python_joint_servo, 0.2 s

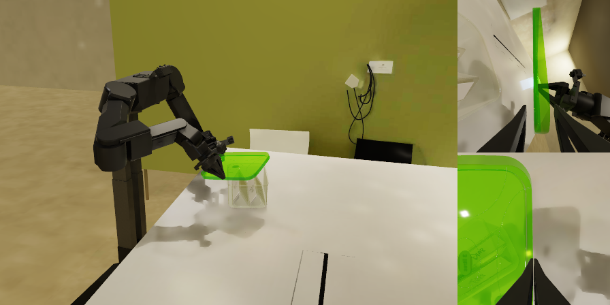R joints -66 59 72 -122 -114 -68 22, 455 -267 172, 63 12 -77, -18 -94 -29, 1. L joints 24 -12 -56 116 97 30 11, 385 -105 180, 70 -71 3, -26 -22 94, 32. Camera 992 -1666 807, -32 88 -34, 94 34 0
right.servo_j([-1.156, 1.036, 1.251, -2.128, -1.981, -1.180, 0.385])
right.gripper.move(0.001)
left.servo_j([0.413, -0.216, -0.983, 2.019, 1.698, 0.530, 0.195])
left.gripper.move(0.032)

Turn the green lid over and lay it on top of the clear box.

right.gripper.move(0.000)
left.servo_j([0.403, -0.213, -0.980, 2.018, 1.687, 0.523, 0.192])
left.gripper.move(0.033)
